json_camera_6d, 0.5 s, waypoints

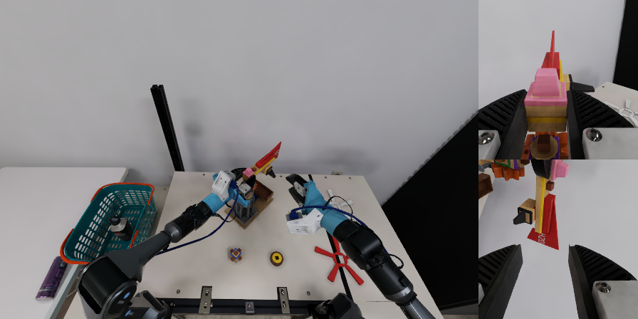R 167 81 618, -40 -43 81, -32 -76 -57, 47. L 34 57 724, 69 -50 52, 72 53 -45, 31. Camera 853, 3 -70 -71
{"right": {"position": [0.167, 0.081, 0.618], "rotation": [-0.860, 0.481, -0.169, -0.315, -0.762, -0.565], "gripper": 0.047}, "left": {"position": [0.034, 0.057, 0.724], "rotation": [0.050, -0.685, -0.726, 0.718, 0.530, -0.451], "gripper": 0.031}}

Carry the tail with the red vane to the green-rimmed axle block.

{"right": {"position": [0.167, 0.081, 0.616], "rotation": [-0.862, 0.476, -0.174, -0.309, -0.765, -0.565], "gripper": 0.048}, "left": {"position": [0.033, 0.053, 0.726], "rotation": [0.035, -0.699, -0.715, 0.726, 0.509, -0.462], "gripper": 0.000}}
